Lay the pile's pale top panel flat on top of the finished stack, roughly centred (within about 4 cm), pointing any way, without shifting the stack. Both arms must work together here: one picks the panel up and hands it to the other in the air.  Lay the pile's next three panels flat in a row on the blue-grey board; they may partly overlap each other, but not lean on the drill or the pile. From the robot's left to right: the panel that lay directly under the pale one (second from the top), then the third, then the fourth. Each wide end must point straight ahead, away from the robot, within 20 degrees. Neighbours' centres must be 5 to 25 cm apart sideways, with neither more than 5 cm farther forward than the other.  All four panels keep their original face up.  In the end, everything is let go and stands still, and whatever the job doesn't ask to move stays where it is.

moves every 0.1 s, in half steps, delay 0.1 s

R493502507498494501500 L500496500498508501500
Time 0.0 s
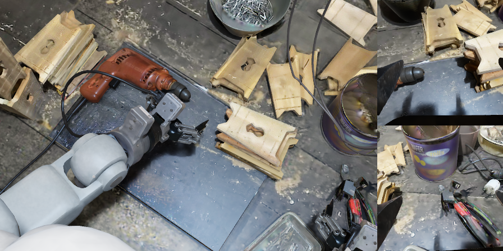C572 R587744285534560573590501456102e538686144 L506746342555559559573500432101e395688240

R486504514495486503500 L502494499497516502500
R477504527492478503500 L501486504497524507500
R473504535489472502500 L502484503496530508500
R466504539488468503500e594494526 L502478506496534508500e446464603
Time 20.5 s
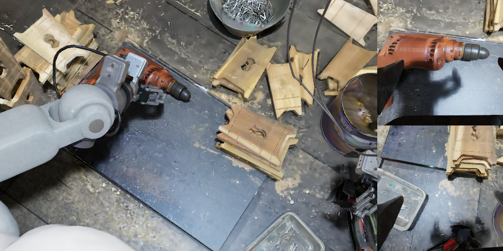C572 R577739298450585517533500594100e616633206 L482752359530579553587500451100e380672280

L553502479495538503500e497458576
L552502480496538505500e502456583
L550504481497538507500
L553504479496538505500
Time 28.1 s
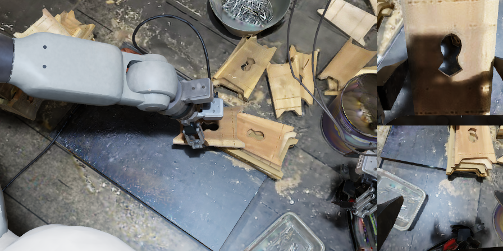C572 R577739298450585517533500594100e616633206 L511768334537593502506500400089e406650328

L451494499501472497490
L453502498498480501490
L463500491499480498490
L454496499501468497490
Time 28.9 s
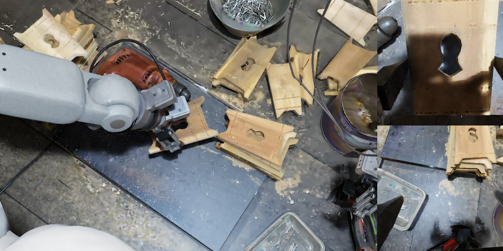C572 R577739298450585517533500594100e616633206 L491768335535592517542501409089e394644323

L460500493498480501490
L450498500501468497490
L458500499500480500490
L461500495500480500490
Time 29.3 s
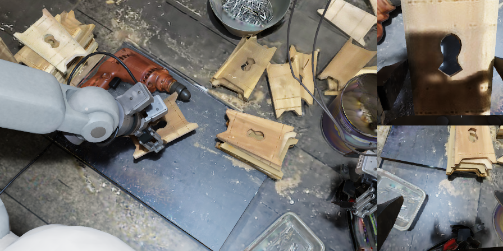C572 R577739298450585517533500594100e616633206 L483769335532592522555501417089e388642320

L450498500499470498490
L457502497498480501490
L461508499500480500490
L451514501501470497490
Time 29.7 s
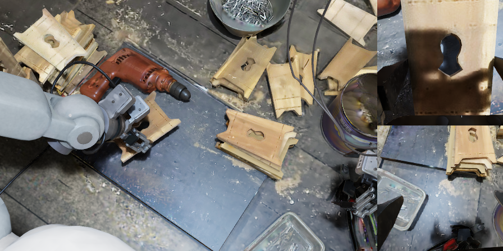C572 R577739298450585517533500594100e616633206 L473770335528592527570500428089e384639318

L454514499500478500490
L469532497500486500490
L472550502499484498490
L465558497498484501490
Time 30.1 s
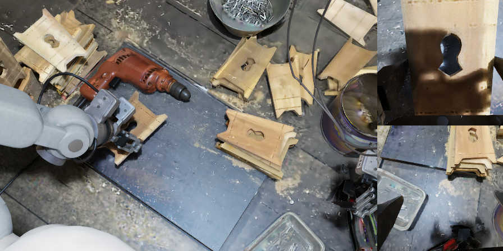C572 R577739298450585517533500594100e616633206 L466774335524592531579500438089e383640316

L477534501499490503490
L492530498
L501534502
L501534502499498498490
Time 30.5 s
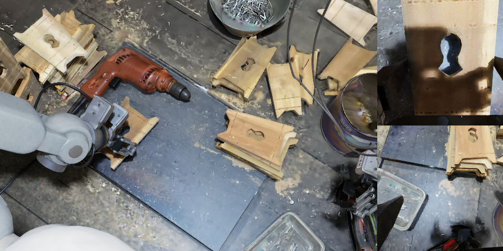C572 R577739298450585517533500594100e616633206 L462782335521592532582500443089e385644316

L498528504e504522492
L499522503e502520492
L501516502
L504514502
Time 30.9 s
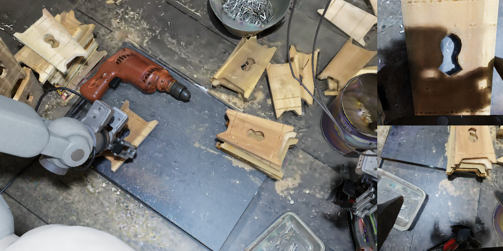C572 R577739298450585517533500594100e616633206 L461788334521593531583500444089e386648315

L505514504
L505514504
L502512503502498499490
L502508503502498499514
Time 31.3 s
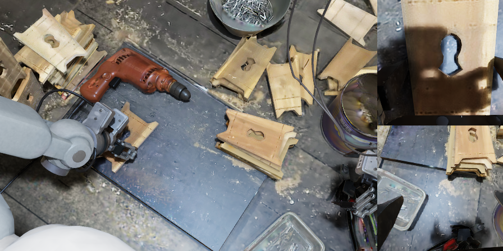C572 R577739298450585517533500594100e616633206 L461791335521592531583500444089e387650315

L504502499500500500512
L506500501500500500510
L506500501
L506500501
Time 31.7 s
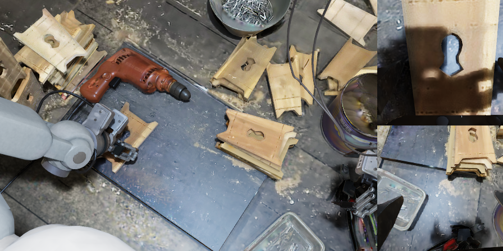C572 R577739298450585517533500594100e616633206 L461792335521592532583500444100e388651315

L506498501
L506498501
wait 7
L500480500
L500460500
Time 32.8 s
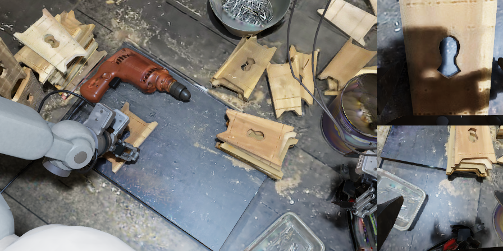C572 R577739298450585517533500594100e616633206 L461791335521592532583500444100e387650315

L509430503502504499500
L520412501502508499500
L546410501501518497500
L567418499501528497500
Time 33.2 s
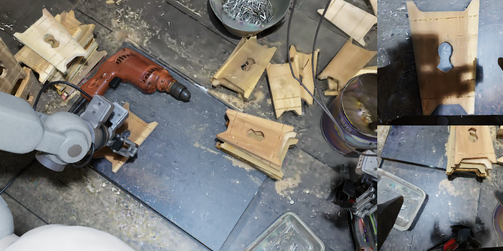C572 R577739298450585517533500594100e616633206 L464775334523593530579501439100e384642316

L576442503501532497500
L577466504501532497500
L551484505502520499500
L551490505502520499500
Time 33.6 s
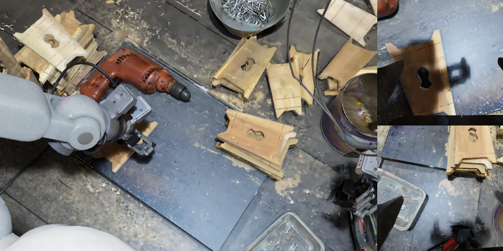C572 R577739298450585517533500594100e616633206 L478767334529592525565500424100e385641318

L562492502500530500500
L551492505502522499500e516520506
L547492510502520499500e517518508
L558494500500528500500
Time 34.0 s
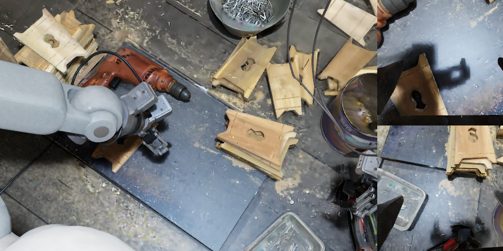C572 R577739298450585517533500594100e616633206 L488766333533593519550500413100e389644320

L548492507502520499500
L545494506500520500500
L557494503501528502500
L549492506502520499500
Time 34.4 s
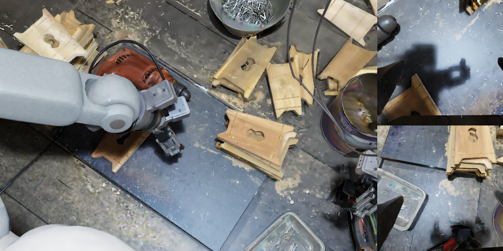C572 R577739298450585517533500594100e616633206 L498764333536592513535500406100e394646323

L544494505500520500500e539494530
L554496502501528502500e554490538
L548492507503522501500
L543496507501522502500
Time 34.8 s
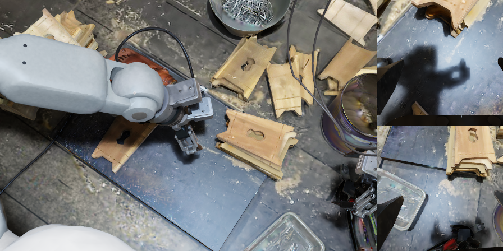C572 R577739298450585517533500594100e616633206 L509762332538592507518500402100e403647329

L554496505501528502500
L549492506502520499500
L544496509500520500500e554476531
L553498504501530502500e573470538
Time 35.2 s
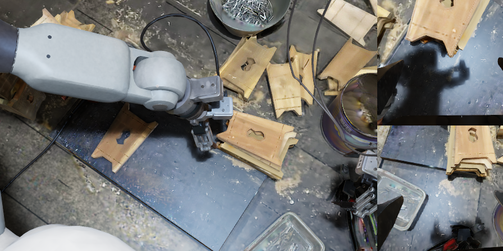C572 R577739298450585517533500594100e616633206 L519762331538592498499499400100e414646334

L545492511504522499500
L538496511503518501500
L542498506500522500500
L552492506500522500500e566474521
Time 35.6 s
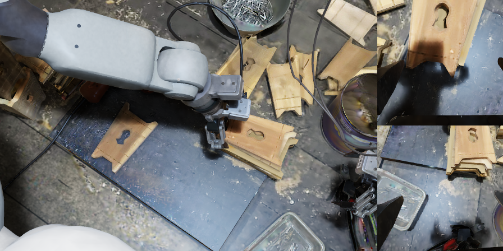C572 R577739298450585517533500594100e616633206 L530760331538592492481500402100e425642338

L524498511501510502500e544472516
L518500510503510501500
L518502505500512500500
L524498503500510500500
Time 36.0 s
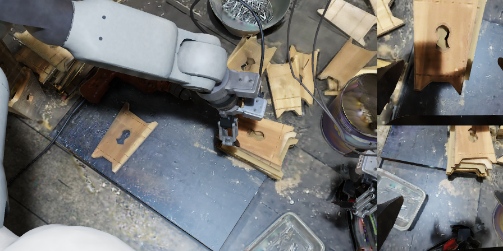C572 R577739298450585517533500594100e616633206 L536759331537592489472499404100e434638341

L517498508503508501500
L512500504502508499500e532478508
L514500503500506500500e532476508
L510500508501506502500
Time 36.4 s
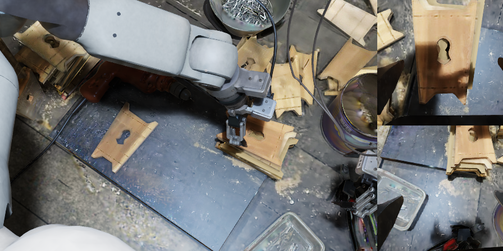C572 R577739298450585517533500594100e616633206 L539759332537592487467500406100e439636342

L512498504500506500500
L508500504502506499500
L505502504
Le511490502
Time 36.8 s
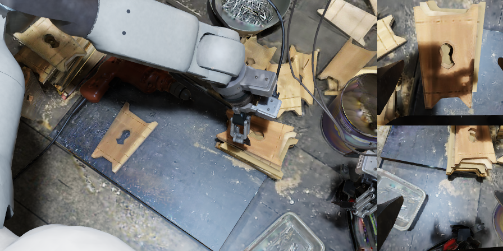C572 R577739298450585517533500594100e616633206 L541758332536592486464500407100e442635342

Le508490502
L498500504
hold
hold
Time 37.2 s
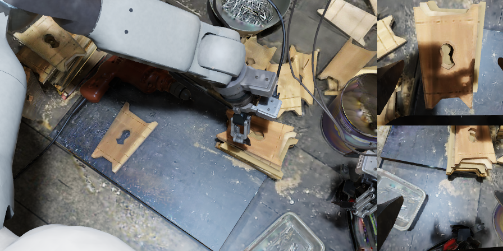C572 R577739298450585517533500594100e616633206 L541758332536592486463500407100e444634342

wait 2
L498514501
L498528501
L497546499
L497550499
L496538501
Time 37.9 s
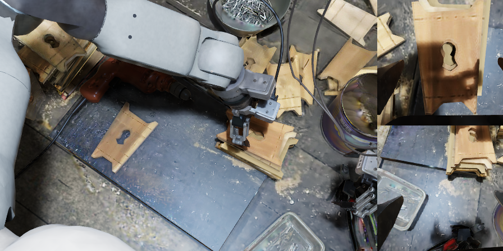C572 R577739298450585517533500594100e616633206 L541765332537592486463501407100e445637342

L498532501
L501528502
L499526498
L497522499
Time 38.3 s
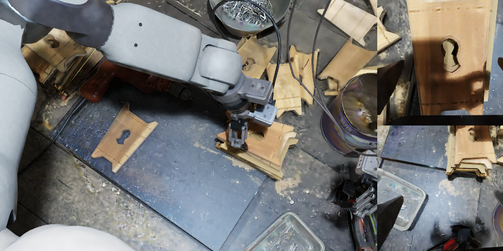C572 R577739298450585517533500594100e616633206 L541771332536592486464500407100e447641341

L500520500500498500500
L500518500
L499516498
L502516499
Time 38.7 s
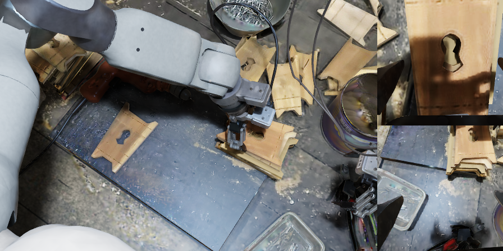C572 R577739298450585517533500594100e616633206 L541774333537592487464501407100e448643340

L502512499
L499506498
hold
L499502498498500501469
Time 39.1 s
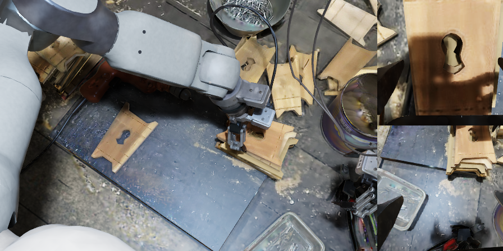C572 R577739298450585517533500594100e616633206 L541775333537592487465501406100e449644340

L499502498498500501469
L502502499500500500477
L502502499500500500480
L502502499500500500480
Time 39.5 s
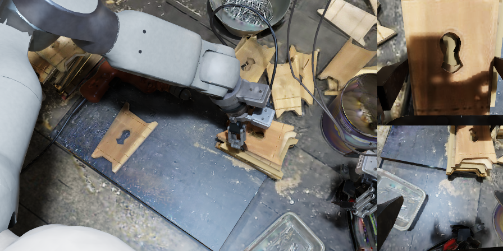C572 R577739298450585517533500594100e616633206 L541775333536592486465500406090e448643340

L501502497500500500480
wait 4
L498482497
L496460498500498500490
L479460497500484500490
L465472490500472500490
L450490475498468501490
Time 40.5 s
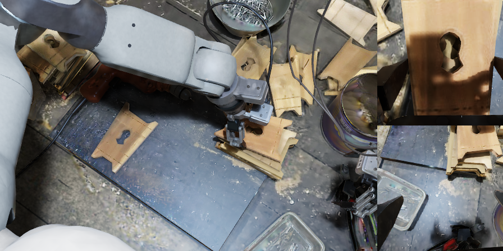C572 R577739298450585517533500594100e616633206 L537770333537592490473501404090e442641341

L451498470499466498490
L448500472499466498490
L445502471497466499490e445506489
L449500474497466499490e452502489
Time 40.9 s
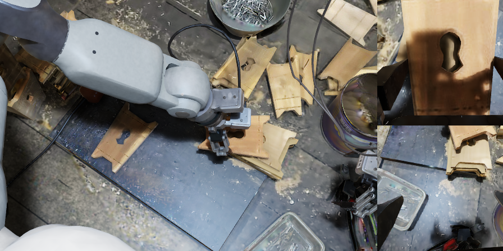C572 R577739298450585517533500594100e616633206 L527770330538592501499501400090e428644339

L449502474497466499490
L446502473497464499490
L450500475499466498490
L450500475499466498490
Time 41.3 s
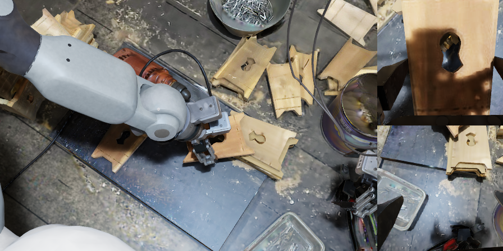C572 R577739298450585517533500594100e616633206 L514771326536592512529501404090e417646335

L450500475499464498490
L449502476499464498490
L449502476499466498490
L448502479497466499490
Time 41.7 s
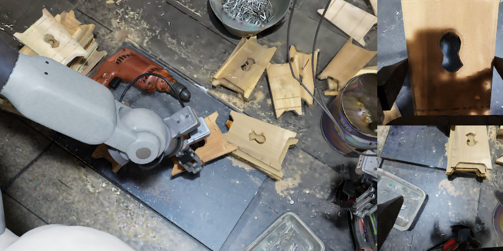C572 R577739298450585517533500594100e616633206 L505771323533592520550501414090e410648331

L450502478497464499490
L451504480499464498490
L449506476499464498490
L452530482499470498490
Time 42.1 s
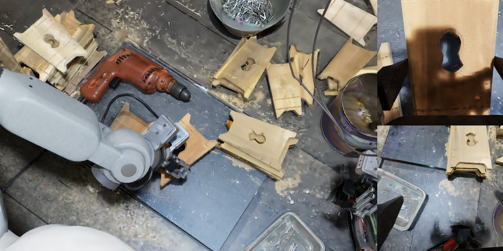C572 R577739298450585517533500594100e616633206 L492773320526592529574501433090e405651327

L463548484499476498490
L470548491498480501490
L482544495499490503490
L495538503e503528486
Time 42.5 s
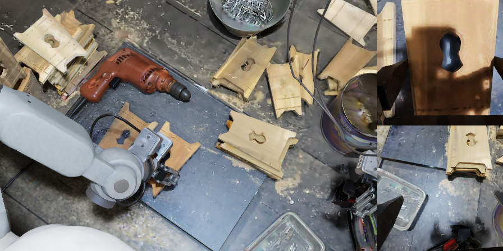C572 R577739298450585517533500594100e616633206 L486782317521593531582500443090e404656324

L499532503502498499490e500524486
L498528501
L501522502
L501516504
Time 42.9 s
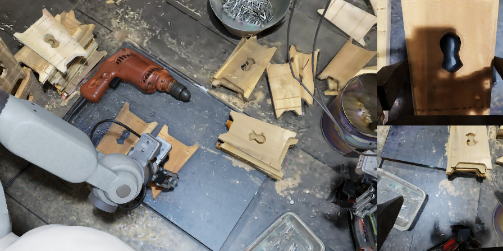C572 R577739298450585517533500594100e616633206 L486788317521592532583500444090e405660323

L501514504
L501514502500498500490
L501514502
L501514502
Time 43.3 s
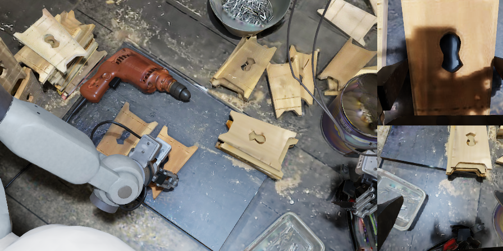C572 R577739298450585517533500594100e616633206 L486790317521592532583500444090e406661322

L501508502500498500514
L503502501500500500512
L503500501499500498510
hold
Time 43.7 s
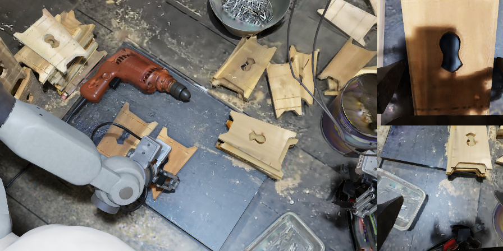C572 R577739298450585517533500594100e616633206 L486791317521592532583500445100e407662322

L501500504
L501500504
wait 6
L500478500
L500456500
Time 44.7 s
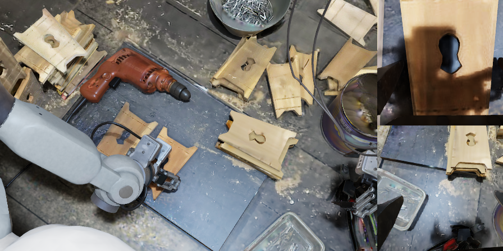C572 R577739298450585517533500594100e616633206 L486791317521592532583500445100e406661322

L513426501502506499500
L523408502502512499500
L544418505501524497500
L559434509498534497500e491470511
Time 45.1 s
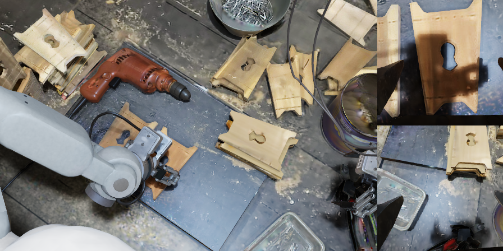C572 R577739298450585517533500594100e616633206 L489775318523593530578501437100e402654325

L561458512501536497500e502484511
L560476518503534498500
L559488514500536500500
L557488517500536500500
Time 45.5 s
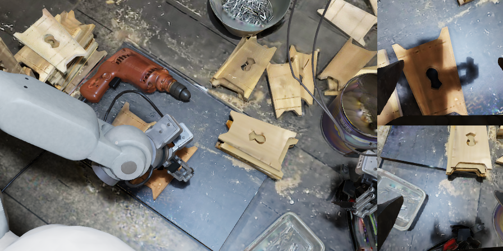C572 R577739298450585517533500594100e616633206 L500769320531593522558499419100e404650327

L555488521502536499500
L555490519502536499500
L554490520503536501500
L555490519503536501500
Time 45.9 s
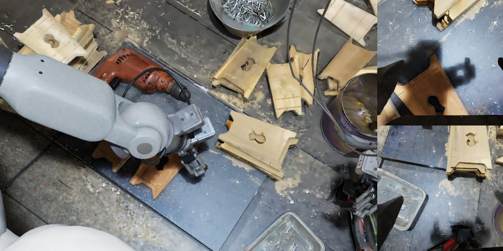C572 R577739298450585517533500594100e616633206 L510767322536592514537499407100e409648331

L555490519502536499500
L554490520500536500500
L552492521501536502500
L553490522503536501500e569464531
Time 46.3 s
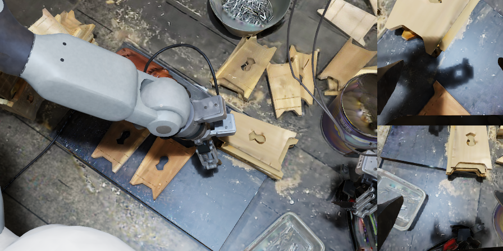C572 R577739298450585517533500594100e616633206 L523765325539592502507499400100e420644336

L552492521503536501500e575458530
L553490525504538499500
L548492521503534501500
L539494520503528501500
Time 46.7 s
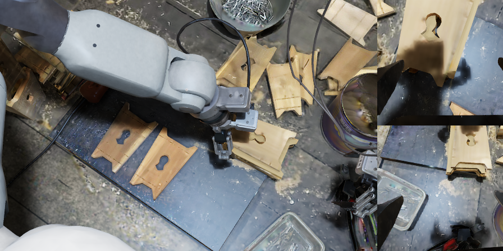C572 R577739298450585517533500594100e616633206 L532763327538592493483499401100e432639341

L533496517502522499500
L518498512500512500500e536478507
L514498510501510502500e535478506
L514498507503512501500
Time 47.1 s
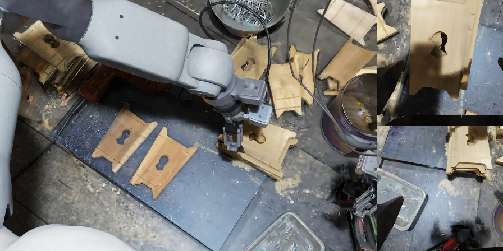C572 R577739298450585517533500594100e616633206 L537762329536592487469499405100e441635342

L517498508502512499500
L513500506500510500500
L514498507502510499500
L515498504502510499500
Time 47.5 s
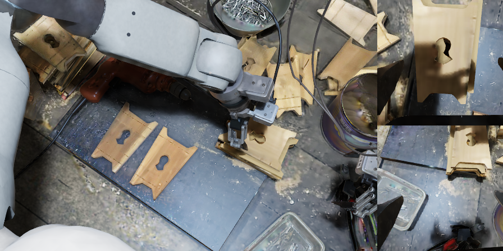C572 R577739298450585517533500594100e616633206 L540761330536592485463500407100e445633343

L514500503501510502500e530486502
L509500503500506500500e524488501
L502500503
L497502502
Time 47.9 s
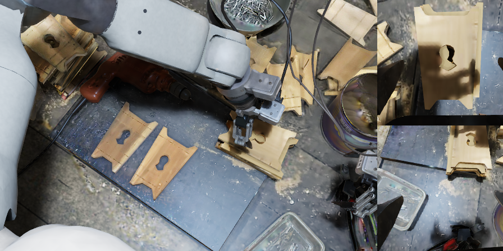C572 R577739298450585517533500594100e616633206 L543761331535592484458500409100e449632343

hold
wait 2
L499514498
L499528498
L498546497
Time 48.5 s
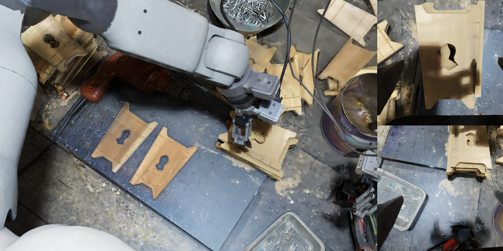C572 R577739298450585517533500594100e616633206 L542763331536592484458500409100e450633342

L497550499
L497540499
L497532502
L500528500
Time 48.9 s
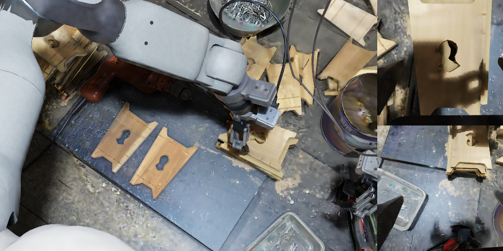C572 R577739298450585517533500594100e616633206 L542770331535592483458500409100e453637341

L497526499
L497522499
L499520498
L499518498
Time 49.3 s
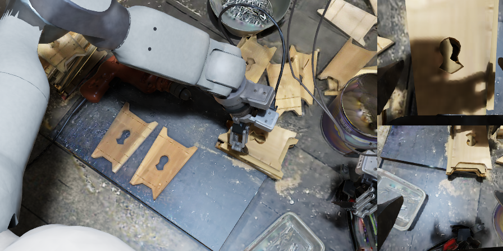C572 R577739298450585517533500594100e616633206 L542775331535592484459500409100e454641340

L499518498
L497518499
L499514498
L499508498
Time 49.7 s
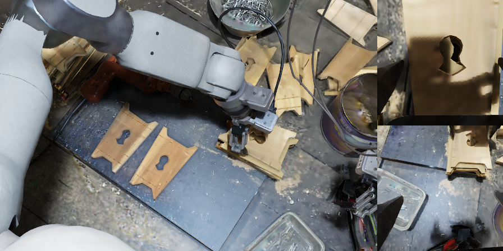C572 R577739298450585517533500594100e616633206 L542778331535592484459500409100e455643340

Le494508499
L499502498501500502470
L499500498500498500470
L501500497500500500478
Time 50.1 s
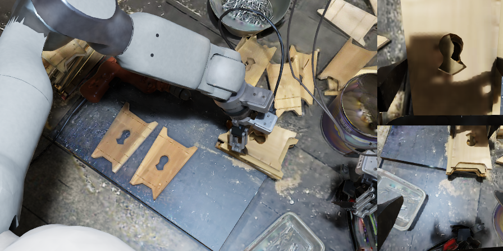C572 R577739298450585517533500594100e616633206 L542778331535592484459500409092e455643339

L501500497500500500480
L501500497500500500480
L501500497500500500480
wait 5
L499478498
L498458497500498500490
L492460491499482498490
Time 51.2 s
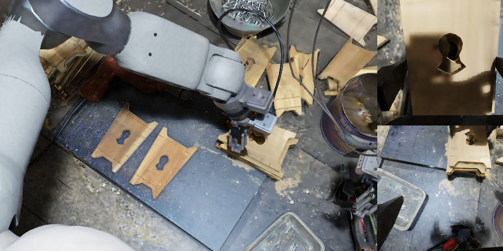C572 R577739298450585517533500594100e616633206 L541775330535593485460500409091e451642340

L481476479499470498490
L467494462500468500490
L470500455497466499490
L472502454496466498490
